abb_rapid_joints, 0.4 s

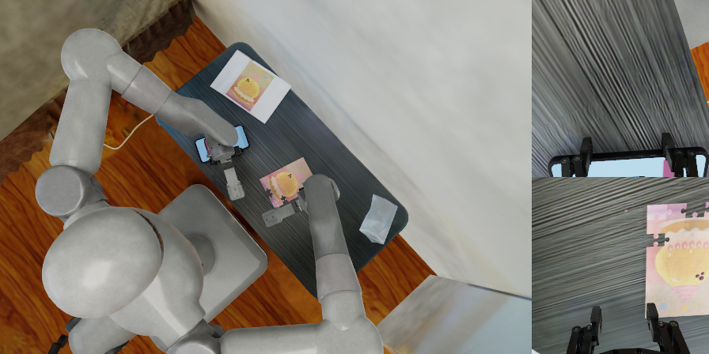R joints 107 31 -128 -94 5 -19 59, 414 -133 72, 0 0 -100, 23 97 0, 45. L joints -97 35 123 -111 -27 43 -48, 323 134 16, 0 0 -100, -93 37 0, 69. Camera 263 -116 1330, 8 9 -99, 75 -66 0
T_ROB_R: MoveAbsJ [107.2,31.1,-127.6,-93.6,4.8,-18.9,59.2], vmax, fine, tool0;
T_ROB_R: g_MoveTo 44.7;
T_ROB_L: MoveAbsJ [-96.6,34.9,122.8,-111.1,-26.6,43.2,-47.6], vmax, fine, tool0;
T_ROB_L: g_MoveTo 69.2;

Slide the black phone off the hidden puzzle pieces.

T_ROB_R: g_MoveTo 44.0;
T_ROB_L: MoveAbsJ [-97.5,42.7,124.3,-111.6,-24.8,42.3,-48.4], vmax, fine, tool0;
T_ROB_L: g_MoveTo 70.0;
